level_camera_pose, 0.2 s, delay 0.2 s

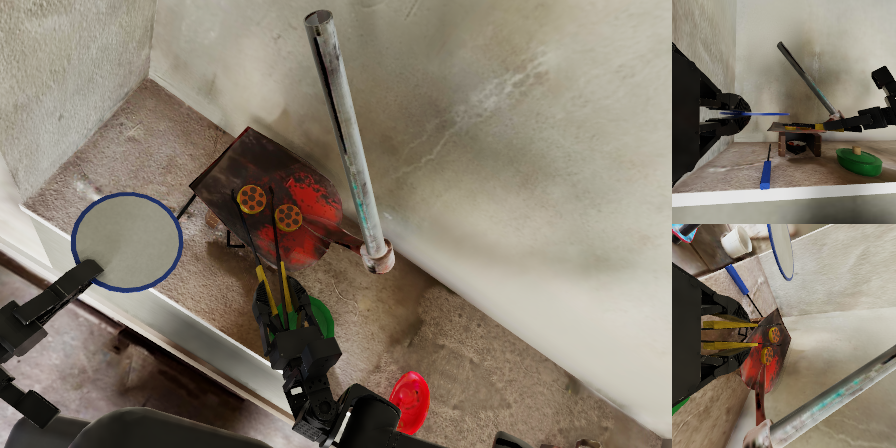R 241 857 192, -25 28 93, 97 2 26, 43. L -53 814 180, 66 1 75, -1 100 0, 5. Camera 1004, 36 87 33, 92 -39 0
R560714298475528593597502526043 L487703295566501575499600500005

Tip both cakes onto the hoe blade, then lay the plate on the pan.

R561711298475528593597502525040 L487703295565501576499600500000
